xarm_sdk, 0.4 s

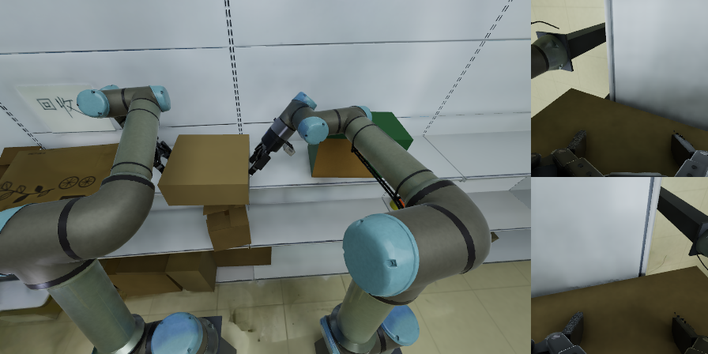R 486 92 572, -18 64 -75, -97 2 26, 88. L 495 387 574, -37 -48 -79, 91 -2 -41, 87. Camera -90 67 1123, 69 -4 -72, -7 -100 -1
right.set_servo_cartesian([485.8, 91.9, 572.4, 161.2, 37.7, -103.3])
right.set_gripper_position(850)
left.set_servo_cartesian([494.6, 387.3, 574.4, -152.7, 26.6, 101.5])
left.set_gripper_position(847)

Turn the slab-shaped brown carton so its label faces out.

right.set_servo_cartesian([486.2, 92.4, 569.0, 160.3, 38.0, -103.8])
left.set_servo_cartesian([494.2, 384.9, 569.8, -152.3, 26.6, 101.6])
left.set_gripper_position(844)
